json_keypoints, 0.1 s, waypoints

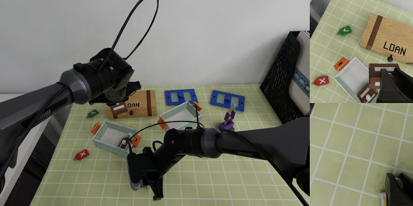R 191 101 19, -12 49 -86, 97 24 0, 11. L 389 176 175, 45 21 -87, 41 -91 0, 11. Camera 13 42 567, 67 2 -74, 0 -100 -3
{"right": {"points": [205.3, 42.3, 122.4, 175.9, 97.4, 18.8, 205.9, 105.0, 18.9]}, "left": {"points": [334.5, 151.5, 279.0, 395.4, 162.1, 175.0, 382.8, 190.3, 175.1]}}

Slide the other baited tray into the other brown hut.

{"right": {"points": [205.6, 42.8, 123.4, 169.5, 95.9, 19.6, 212.8, 106.7, 19.7]}, "left": {"points": [334.6, 151.2, 279.3, 392.9, 166.9, 175.1, 384.7, 185.2, 175.2]}}
